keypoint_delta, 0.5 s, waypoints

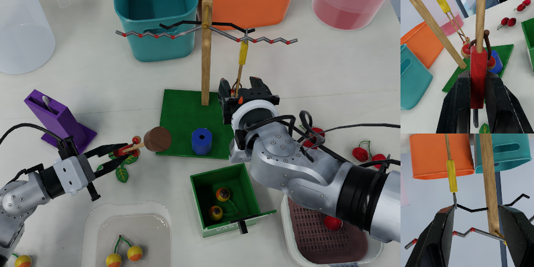R 59 449 317, -15 39 91, -99 -10 -12, 42. L -130 544 244, 85 13 51, 40 48 -78, 12. Camera 682, 0 89 45, 100 0 0

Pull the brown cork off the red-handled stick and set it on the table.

R481435469473582444468552449 L501500500495494509505506490
